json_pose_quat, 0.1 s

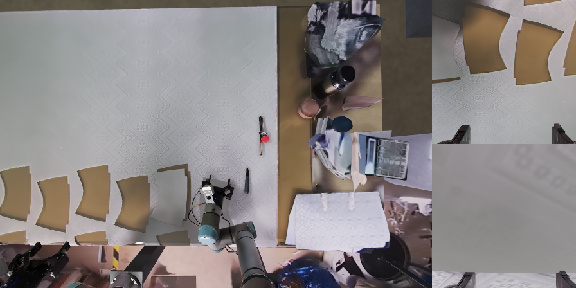R 543 -130 5, 70 -15 -70, 21 98 0, 88. L 379 389 424, 48 0 -88, -2 100 -1, 88. Camera 672 -148 1150, 3 3 -100, 0 -100 -3
{"right": {"position": [0.543, -0.130, 0.005], "rotation": [0.385, 0.096, 0.917, -0.041], "gripper": 0.088}, "left": {"position": [0.379, 0.389, 0.424], "rotation": [0.250, -0.012, 0.968, -0.003], "gripper": 0.088}}

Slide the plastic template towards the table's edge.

{"right": {"position": [0.530, -0.126, 0.004], "rotation": [0.381, 0.089, 0.919, -0.039], "gripper": 0.087}}
